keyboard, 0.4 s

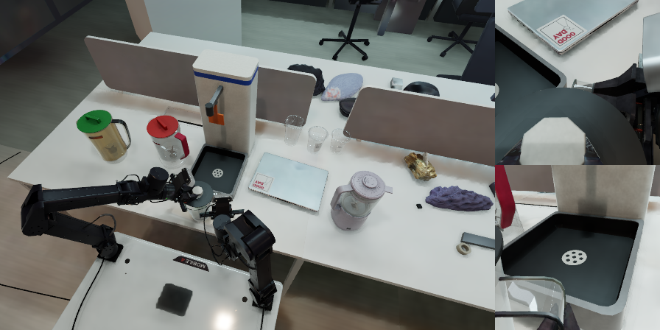R -101 958 551, -16 14 98, 98 10 15, 7. L -185 885 536, 76 55 34, 41 -1 -91, 38. Camera 1056, 1 80 60, 100 -1 0

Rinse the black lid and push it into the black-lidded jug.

R> d2 w1 x7 L> a3 f11 s2 i2 l4 x38
